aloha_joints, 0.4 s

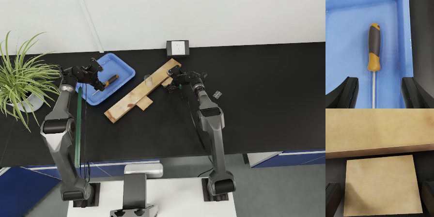R joints 7 151 -125 37 45 -55, 590 -128 17, 44 47 -76, 69 -72 -5, 77. L joints 2 126 -109 -19 52 60, 545 262 129, 48 -23 -85, -71 -67 -22, 46. Camera -83 -50 968, 47 -2 -88, -4 -100 0
[0.040, 2.198, -1.895, -0.330, 0.914, 1.048, 0.47, 0.124, 2.633, -2.186, 0.638, 0.789, -0.959, 0.80]

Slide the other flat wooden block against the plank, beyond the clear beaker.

[0.040, 2.198, -1.895, -0.330, 0.914, 1.048, 0.48, 0.134, 2.668, -2.269, 0.576, 0.792, -0.876, 0.69]
